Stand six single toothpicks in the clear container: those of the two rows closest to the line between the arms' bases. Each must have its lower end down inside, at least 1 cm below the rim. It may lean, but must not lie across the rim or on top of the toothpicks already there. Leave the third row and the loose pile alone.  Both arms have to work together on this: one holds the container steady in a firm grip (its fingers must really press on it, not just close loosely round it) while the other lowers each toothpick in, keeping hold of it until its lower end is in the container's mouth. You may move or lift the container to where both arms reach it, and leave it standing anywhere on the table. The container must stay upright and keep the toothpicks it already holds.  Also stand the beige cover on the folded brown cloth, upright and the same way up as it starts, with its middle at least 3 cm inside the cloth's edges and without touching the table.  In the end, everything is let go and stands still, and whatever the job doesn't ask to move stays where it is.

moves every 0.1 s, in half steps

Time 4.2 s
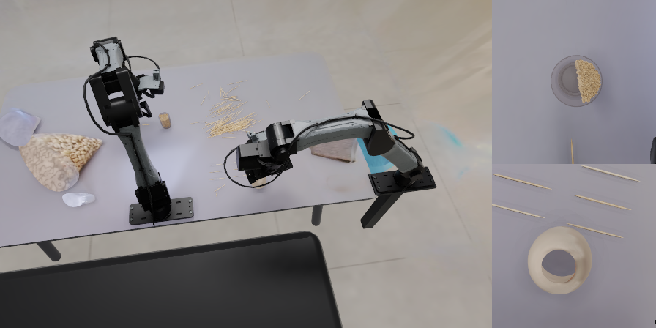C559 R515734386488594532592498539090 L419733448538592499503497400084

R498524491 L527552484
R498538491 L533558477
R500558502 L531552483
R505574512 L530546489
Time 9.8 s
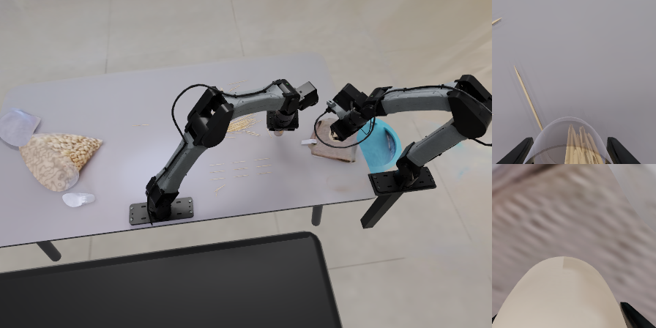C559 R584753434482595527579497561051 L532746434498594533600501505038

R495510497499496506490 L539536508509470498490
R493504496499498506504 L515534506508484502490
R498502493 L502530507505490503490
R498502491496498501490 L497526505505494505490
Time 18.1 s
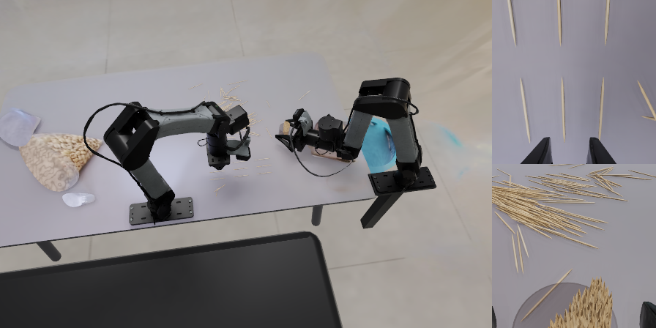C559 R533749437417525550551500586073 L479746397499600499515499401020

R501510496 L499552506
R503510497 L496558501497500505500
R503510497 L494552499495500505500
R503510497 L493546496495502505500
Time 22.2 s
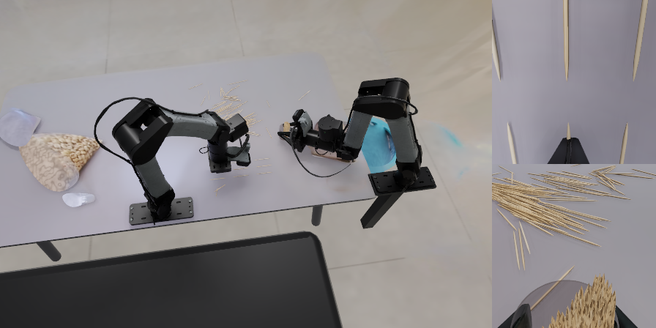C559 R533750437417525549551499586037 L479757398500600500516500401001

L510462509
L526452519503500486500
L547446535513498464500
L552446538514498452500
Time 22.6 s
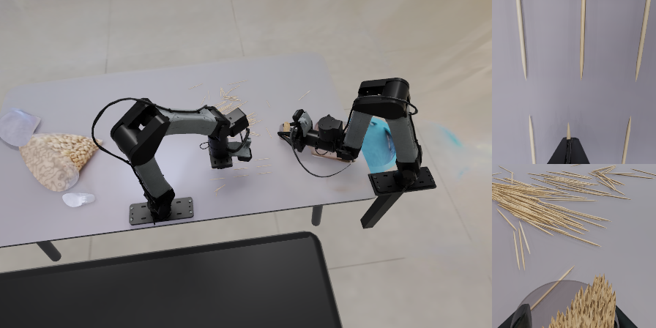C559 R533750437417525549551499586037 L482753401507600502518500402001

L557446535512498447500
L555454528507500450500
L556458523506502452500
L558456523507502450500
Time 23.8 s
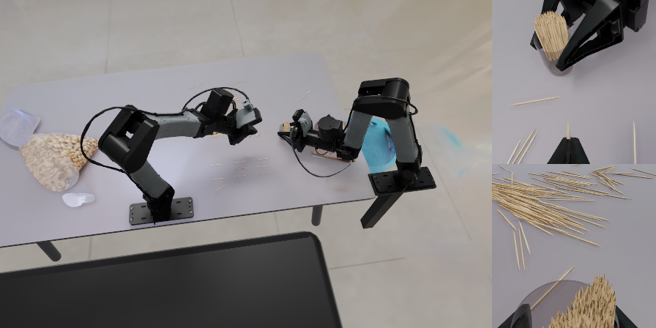C559 R533750437417525549551499586037 L510734423577558525526508404001

L551472517493500455500
L549474519493500455500
L547476518493500455500
L544482515493500455500
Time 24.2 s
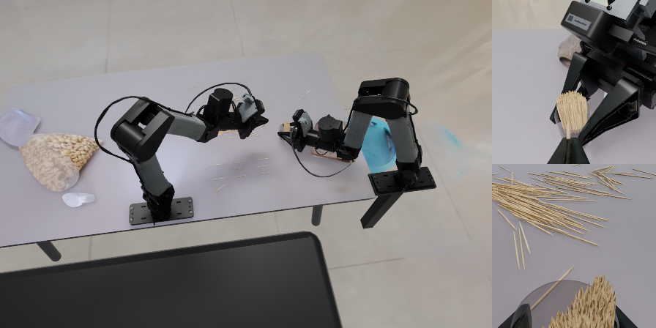C559 R533750437417525549551499586037 L519727430590532529529507404001

L542488515493500457500
L552504513490502458500
L564514514490502458500
L560528507486504474500
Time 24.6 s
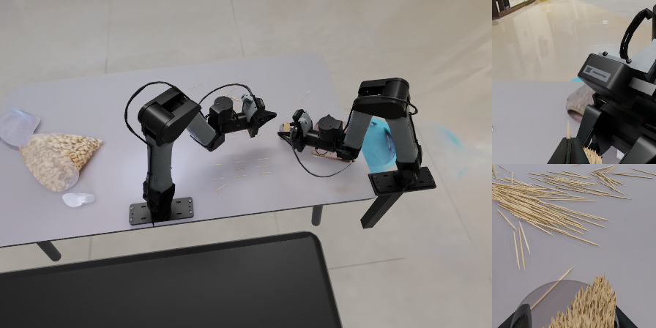C559 R533750437417525549551499586037 L526726434595508531531505405001

L556524508487502484500
L537498509494500490500
L527486507498500491500
L517482504
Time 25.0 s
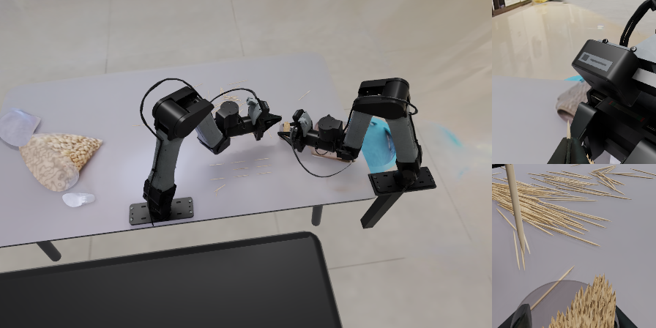C559 R533750437417525549551499586037 L530731434595506530530497405001

L518484503
L516484502
L516484502
L512488501
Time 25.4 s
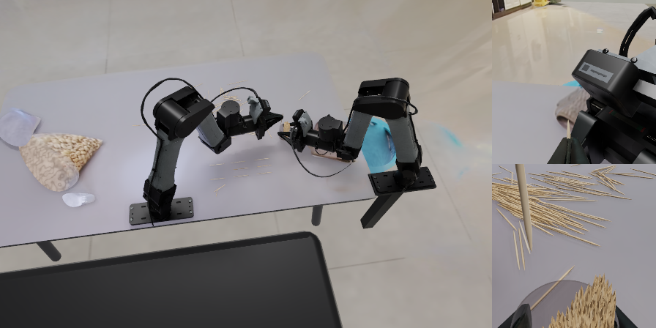C559 R533750437417525549551499586037 L532730435595504530530497405001

L508494500
L504498501
hold
hold
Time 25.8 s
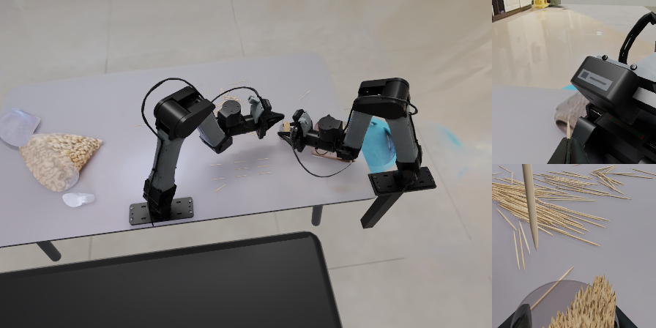C559 R533750437417525549551499586037 L533729435595504530530497405001

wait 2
L500514498
L502528499
L500542498
L500546498
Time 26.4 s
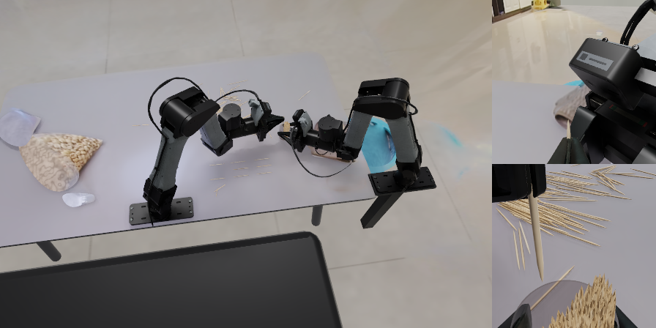C559 R533750437417525549551499586037 L533734435596503529530497405001

L498538500
L498536500
L500528500
L500524500
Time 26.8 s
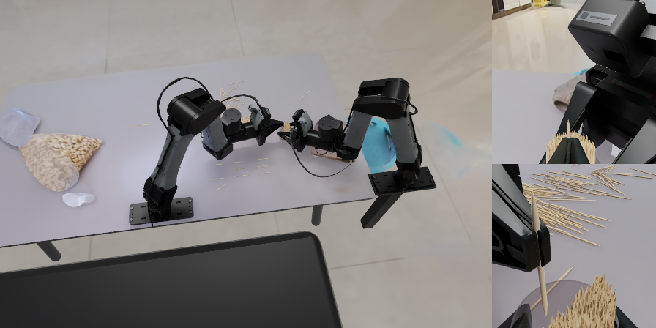C559 R533750437417525549551499586037 L533739434595503530530497405001

L500512500
L498506500
L498502500500500502519
L498502500500500502519
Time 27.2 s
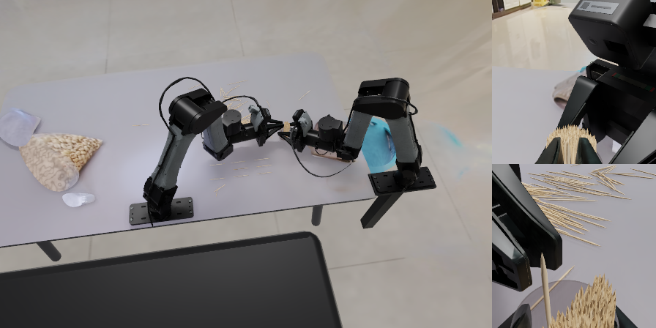C559 R533750437417525549551499586037 L533740435595504530530497405014

L498502500500500502509
hold
hold
hold
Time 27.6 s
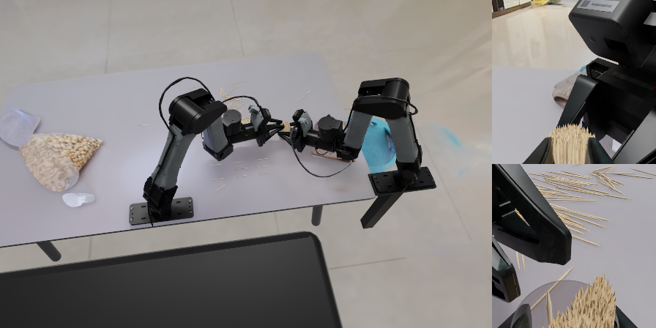C559 R533750437417525549551499586037 L533740435595504530530497405019

hold
hold
hold
hold
L473486485501500502500
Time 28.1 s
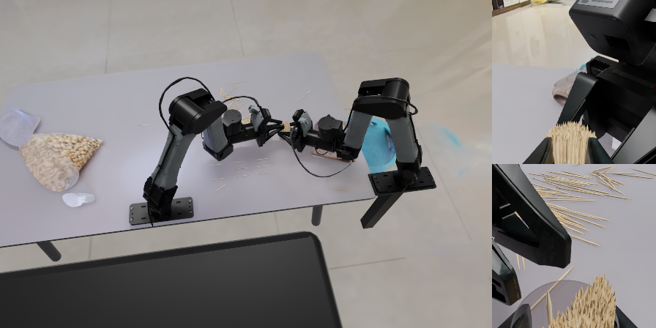C559 R533750437417525549551499586037 L533741434595505529530496405019

L446476470500500506500
L430474451496504532500
L424476451493506552500
L422464443502510558500
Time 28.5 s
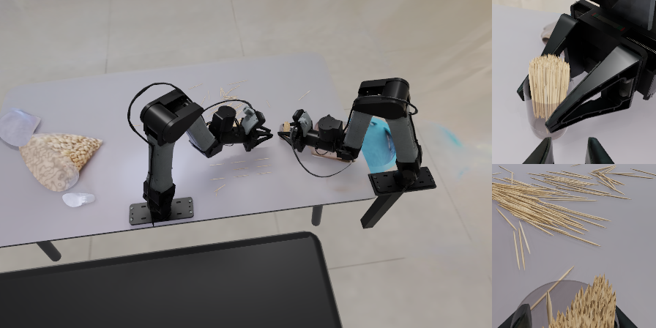C559 R533750437417525549551499586037 L521742425591534525531490405019

L423462439508514558500
L423476439509516562500
L428480451511514563500
L437470463513514561500
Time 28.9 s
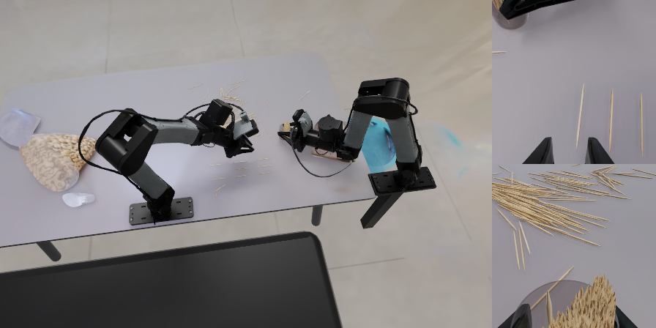C559 R533750437417525549551499586037 L504742410570570512527490404019

L439472464511516563500
L438478461508514566500
L435484463505514567500
L435488465505512567500
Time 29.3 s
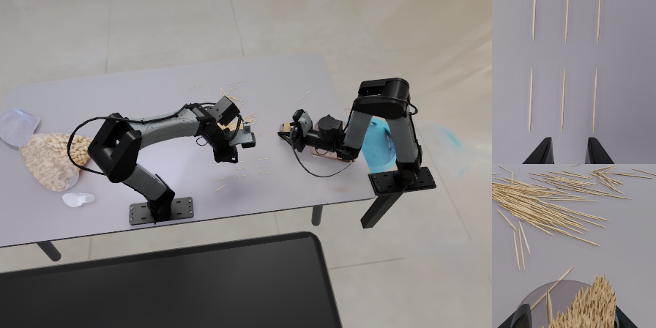C559 R533750437417525549551499586037 L491739398536593501520494402019

L434492467503510567500
L443522473501508560500
L452548479501504552500
L469568492502500533500
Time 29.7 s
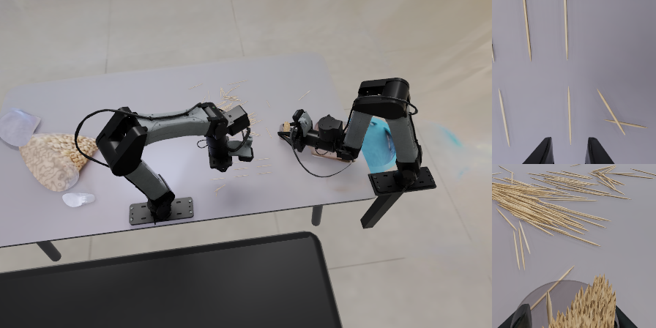C559 R533750437417525549551499586037 L482742392505600498514497401019

L478580496503496519500
L484576498501496511500
L487566495500496508500
L491552496499498506500
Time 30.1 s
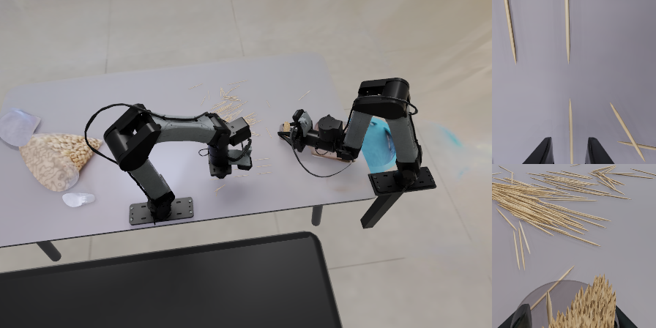C559 R533750437417525549551499586037 L480752392501600499515499401019

L491546496
L491538494
L493532494
L493522496
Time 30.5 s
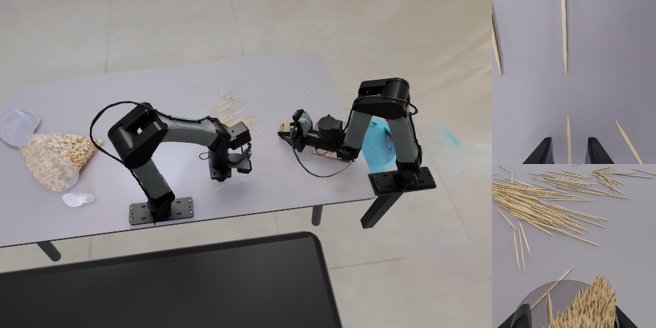C559 R533750437417525549551499586037 L480757392500600499515499401019

L493518496
L493514496
L495514497
L495512497
L495512497
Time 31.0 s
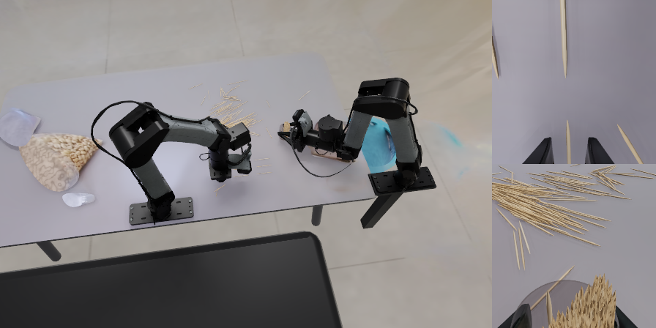C559 R533750437417525549551499586037 L480757392500600499515499401019

L495510497
L495510497
L495510497500498502495
L495510497500498502495
L493510494499500504495
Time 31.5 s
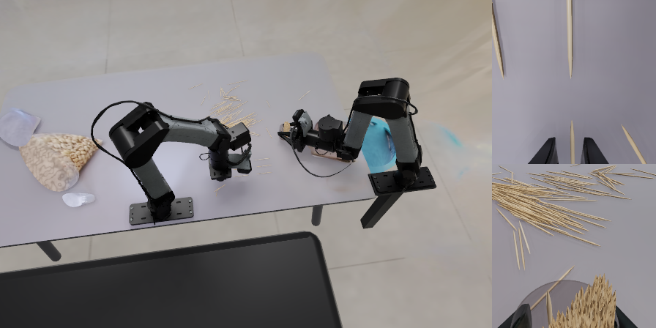C559 R533750437417525549551499586037 L480757392500600500515500401014

L493510494497500503495
L494510492497500503495
L494510492497500503495
L493510494497500503495
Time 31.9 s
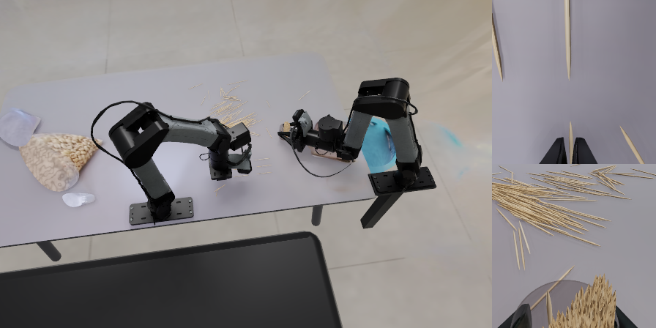C559 R533750437417525549551499586037 L480757392500600500515500401005

L493510494497498503495
L493510494
L491510494
L493510494
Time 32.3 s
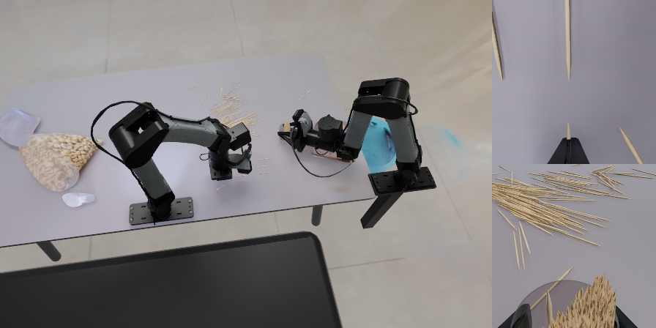C559 R533750437417525549551499586037 L480757392500600500515500401001

L493510494
L500486500
L506460508
L524450521502498486500
L548446539509498463500
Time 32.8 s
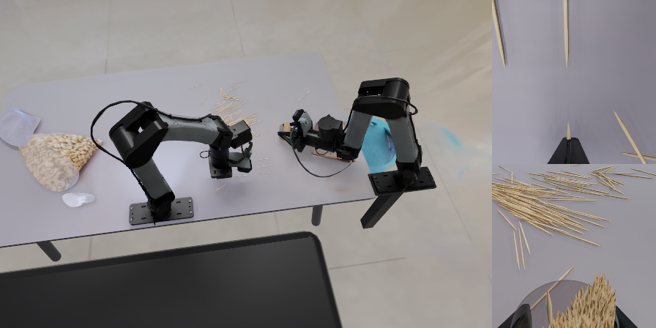C559 R533750437417525549551499586037 L480754392500600499516499401001

L553446544512496452500
L558446548512498445500
L555452543510500447500
L550456538507502450500
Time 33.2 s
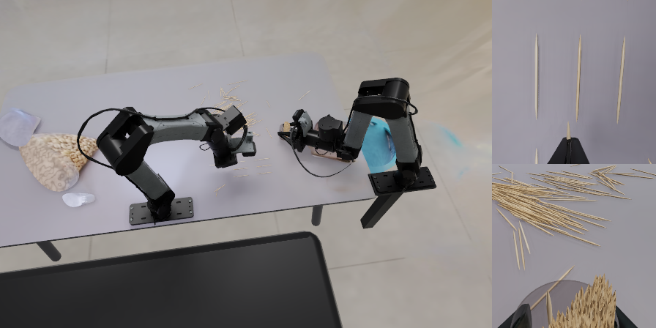C559 R533750437417525549551499586037 L489748401527596509520503402001

L551458536504502452500
L553454536505502450500
L553454534507502448500
L553452534507502448500
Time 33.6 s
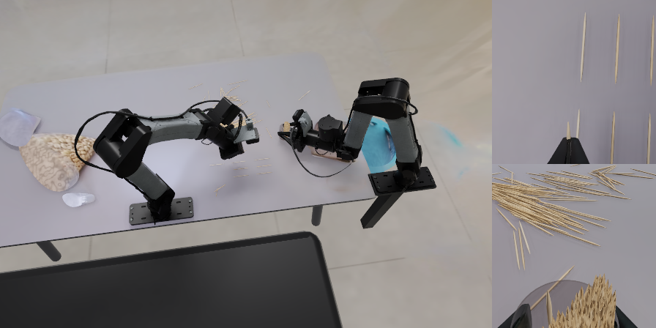C559 R533750437417525549551499586037 L499743410551584516523504403001

L551452534505502450500
L551452534503500449500
L549458533502500451500
L546466530498500452500
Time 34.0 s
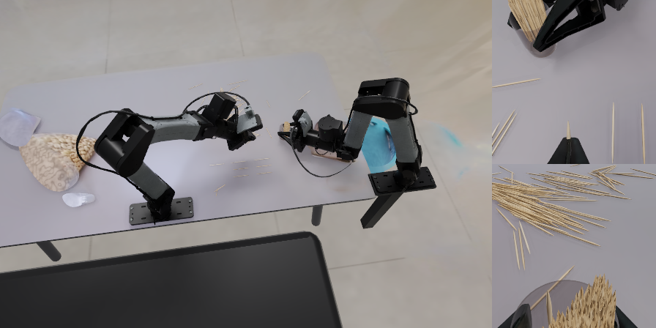C559 R533750437417525549551499586037 L509736418573564523525507403001

L544470530497500454500
L543470532497500454500
L543472532495500453500
L540476531495500455500
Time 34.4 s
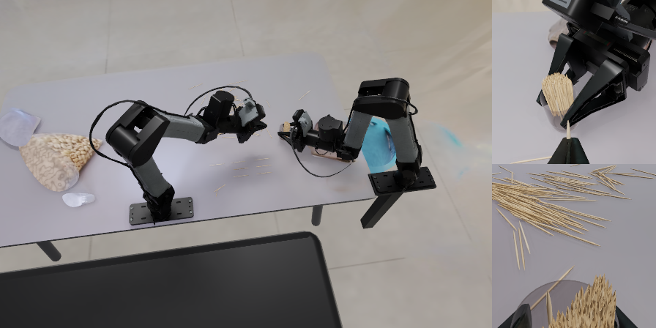C559 R533750437417525549551499586037 L518729426588539528528507404001

L536482528494500457500
L535486525494500457500
L544500528493500457500
L557512529492500459500
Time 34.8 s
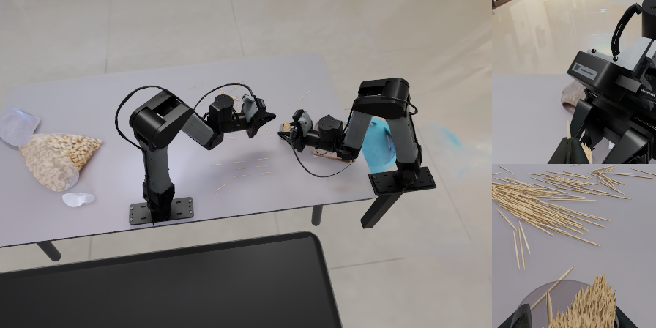C559 R533750437417525549551499586037 L526726432595512530530504405001

L552526524488500474500
L549520519489500485500
L531496516497500489500
L519486515500498492500
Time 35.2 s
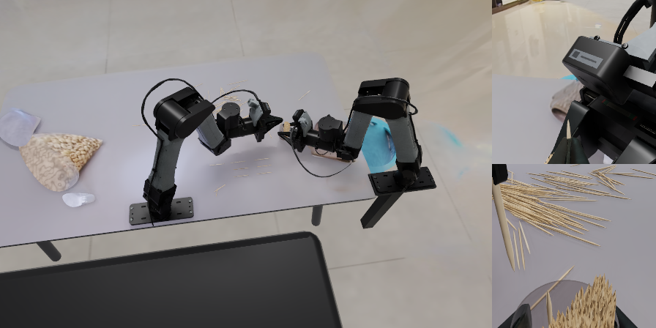C559 R533750437417525549551499586037 L531732433595507529529497404001

L512482511
L510480511503498495500
L510480509505500495500
L510480509505500495500
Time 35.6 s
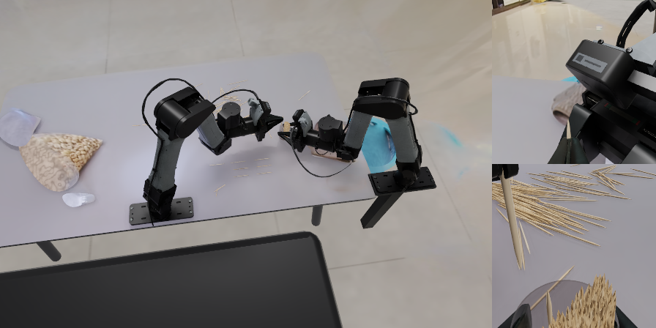C559 R533750437417525549551499586037 L532732434595506530530496405001

L507486506
L505492503
hold
hold
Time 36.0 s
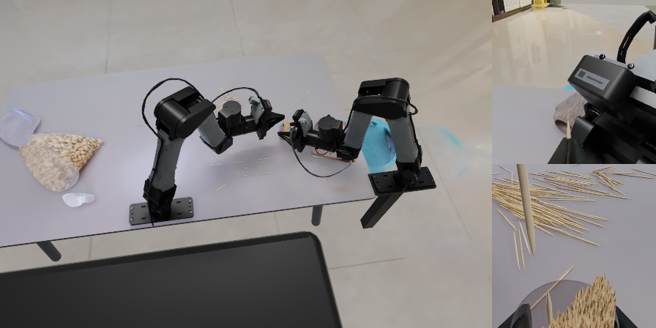C559 R533750437417525549551499586037 L533730434595504530530497405001

hold
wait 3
L500514502
L500526502
L498536500
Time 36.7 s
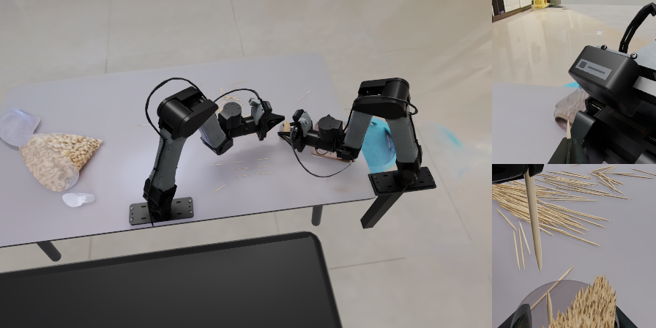C559 R533750437417525549551499586037 L533732435595504530530498405001

L498540500
L498536500
L498538500
L497542497495500505500
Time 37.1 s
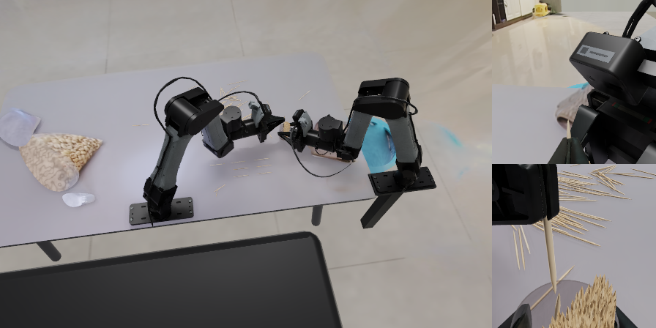C559 R533750437417525549551499586037 L534734435595499530530500405001

L495546497492500506500
L493546494492500508500
L491546494489500510500
L492544492489500512519
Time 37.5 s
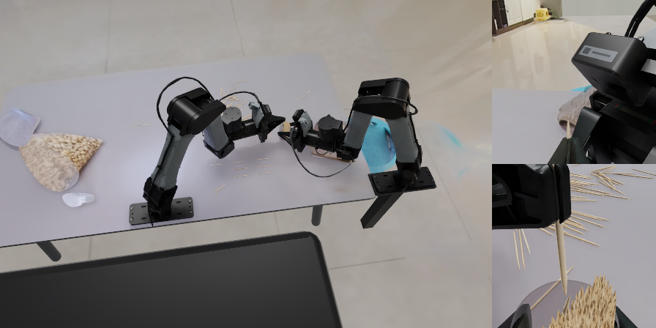C559 R533750437417525549551499586037 L534735436595498530530500405004

L492544492489500512519
L492538492492500508512
L492522492495500505500
L493516494495500505500
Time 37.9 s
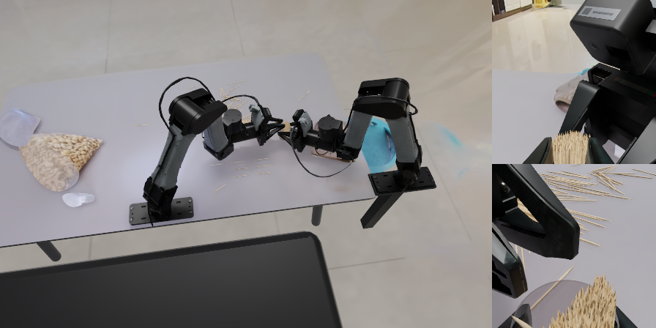C559 R533750437417525549551499586037 L533739435595503530530498405019

L495506497
hold
hold
L500496500
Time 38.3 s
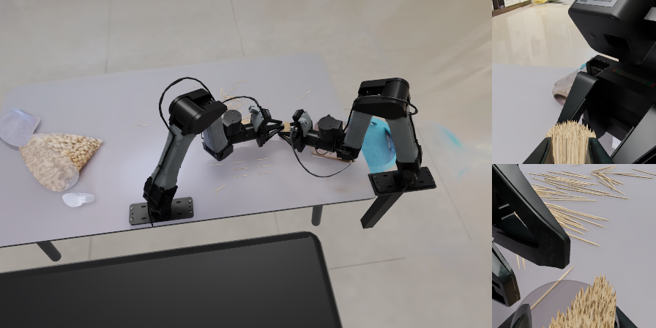C559 R533750437417525549551499586037 L533741434595505530530497405019

L500496500
L500496500
L500496500
L500496500
L500494500
L500494500
L500494500
L500494500
L500494500
L500494500
L500494500
L500494500
L500496500
hold
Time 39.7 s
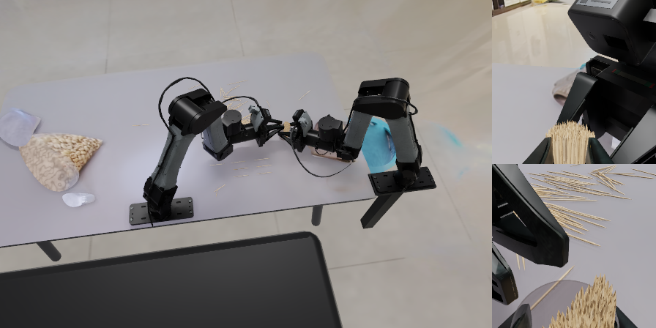C559 R533750437417525549551499586037 L533741434595505530530497405019

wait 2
L474488487500500502500
L449478473499502506500
L446478461494504531500
L451486467490506553500
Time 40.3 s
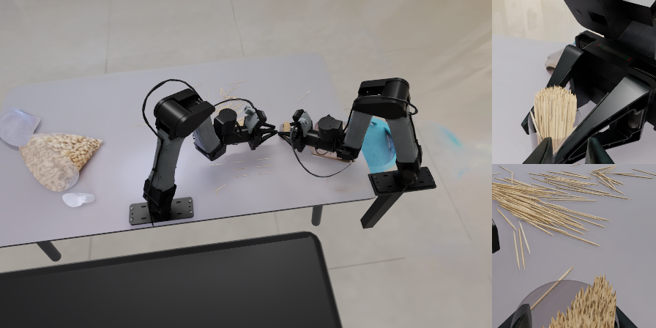C559 R533750437417525549551499586037 L525742428593523528531490405019

L456476462499510562500
L458470462507512562500
L464474470511514563500
L471470478513514561500
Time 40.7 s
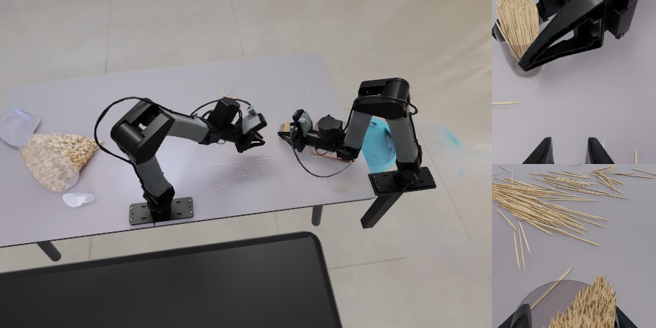C559 R533750437417525549551499586037 L514742417577562516529490405019

L473474477511516563500
L472478478508514566500
L472482480506514566500
L471484482503512567500
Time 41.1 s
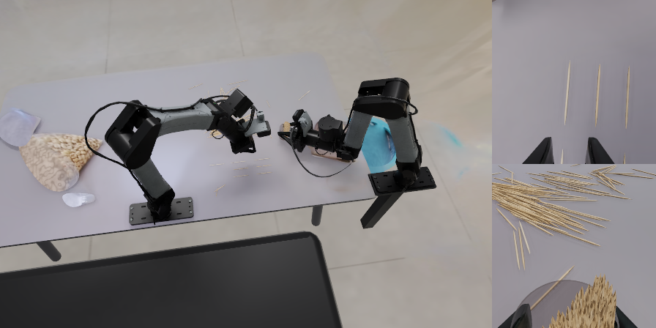C559 R533750437417525549551499586037 L506739408547588505523494403019

L471500484501510570500
L471514484498510574500
L474534489498508564500
L476552490499506553500
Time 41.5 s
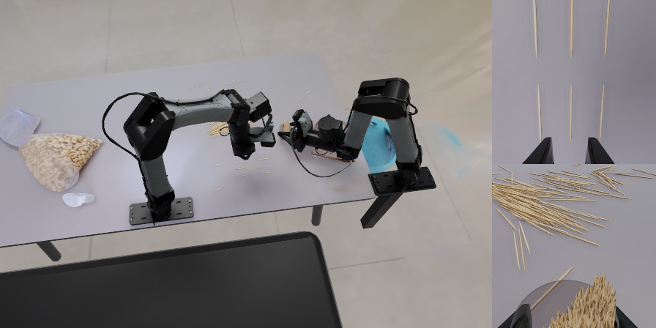C559 R533750437417525549551499586037 L500740402510599498517496402019

L485570496502502533500
L495580503504500517500
L495576505502498509500
L490574498498500510500
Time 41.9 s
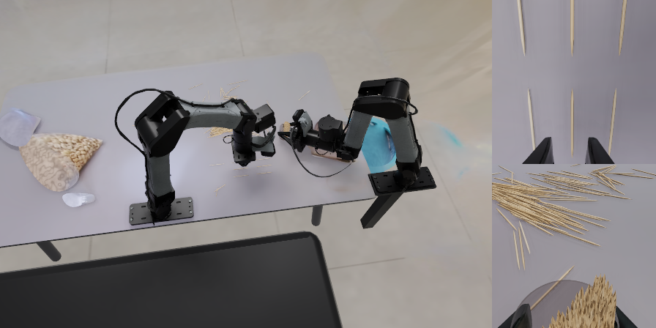C559 R533750437417525549551499586037 L499750402502600499517499401019

L493562496498500510500
L494554499498500508500
L495546497498500508500
L495540497496500507500
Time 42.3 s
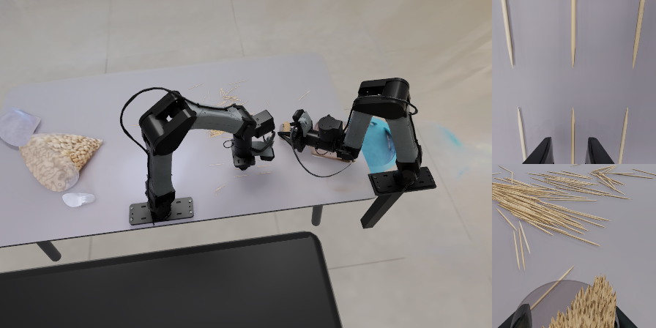C559 R533750437417525549551499586037 L498755402502600500517499401019

L495532497496500507500
L495526497496500507500
L495522497497500505500
L497522497497500505500
L497522497497500505500
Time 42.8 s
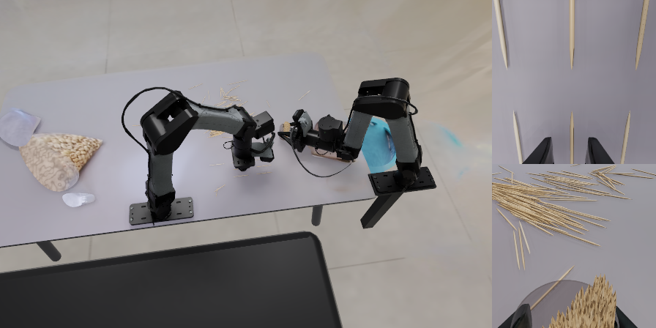C559 R533750437417525549551499586037 L498756402501600499517499401019

L497520497499500506500
L497516497
L499512498
L497512497
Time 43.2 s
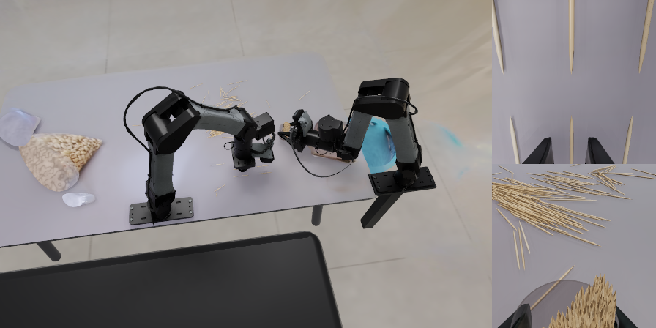C559 R533750437417525549551499586037 L498757402500600499517499401019

L497512497
L497512497
L497512497
L497510497497500503495
L497510497497500503495
L497510497497500503495
L497510497497500503495
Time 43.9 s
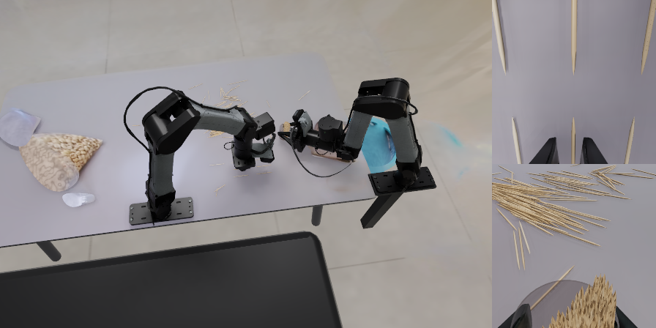C559 R533750437417525549551499586037 L498757402500600500517500401013

L497510497497500503495
L497510497497500503495
L497510495497500503495
L495512495497500503495
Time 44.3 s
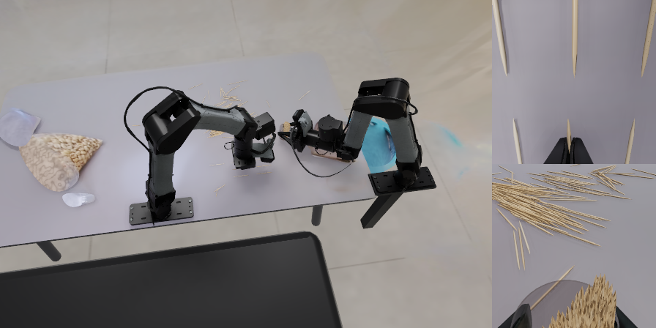C559 R533750437417525549551499586037 L498757402500600500517500401002

L495510495
L495510495
L495510495
L495510495
L500486502
L504460507
